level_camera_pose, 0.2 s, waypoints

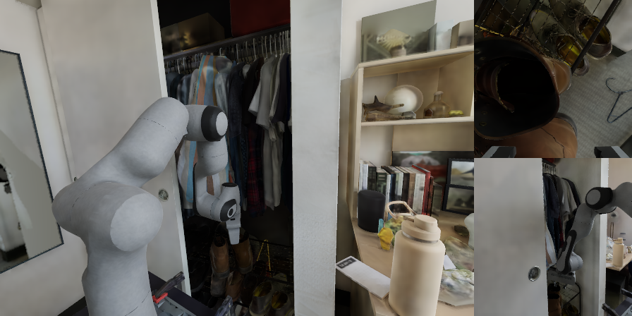R -55 536 867, -2 99 16, 13 16 -98, 51. Camera 490, -1 17 99, 100 6 0
R486634467498599516513516402051

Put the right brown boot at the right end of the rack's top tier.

R489635467498599516514516402052
